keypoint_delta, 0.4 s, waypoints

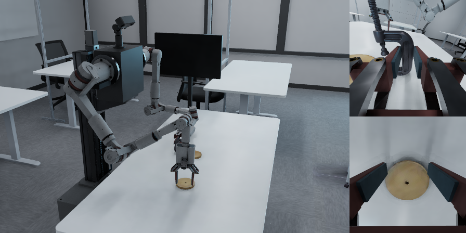R 46 835 1378, -2 100 -5, -99 -1 16, 67. L 16 804 1766, -37 11 -92, -92 -19 34, 21. Camera 865, 0 34 94, 100 0 0

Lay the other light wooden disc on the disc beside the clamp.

R487501497485498472512501524 L501499500518511494479503509
